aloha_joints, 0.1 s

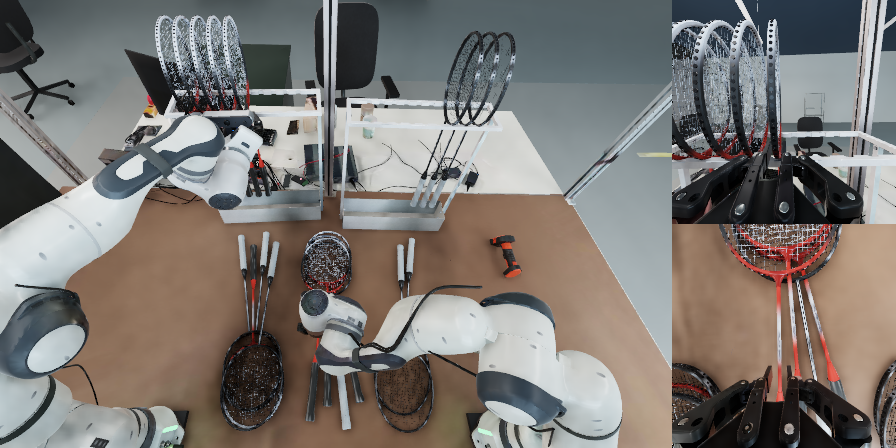R joints 57 33 7 -108 -10 142 73, 287 41 57, 5 -1 -100, -5 -100 1, 28. L joints -11 13 -14 -92 121 148 -120, 783 274 600, 100 7 3, 7 -100 0, 20. Camera 6 8 1116, 58 -2 -81, 1 -100 3
[-0.184, 0.221, -0.250, -1.612, 2.108, 2.578, -2.101, 0.22, 0.989, 0.576, 0.116, -1.893, -0.174, 2.478, 1.280, 0.31]

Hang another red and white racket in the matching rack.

[-0.184, 0.188, -0.253, -1.652, 2.116, 2.578, -2.118, 0.32, 0.993, 0.639, 0.102, -1.866, -0.179, 2.515, 1.291, 0.31]
